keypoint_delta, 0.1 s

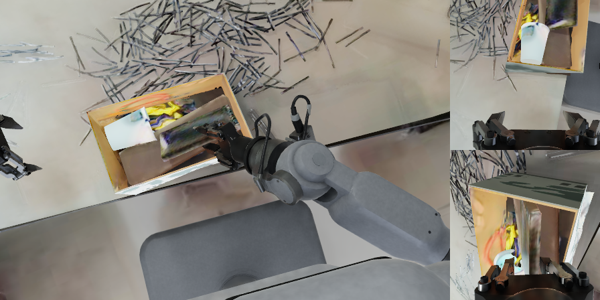R -49 1083 206, -62 72 33, 31 60 -74, 35. L -357 990 166, 28 96 4, 48 -10 -87, 87. Camera 1199, 0 99 16, 100 0 0

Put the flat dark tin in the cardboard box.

R505494496498497503500502496 L500500500502500496498501504
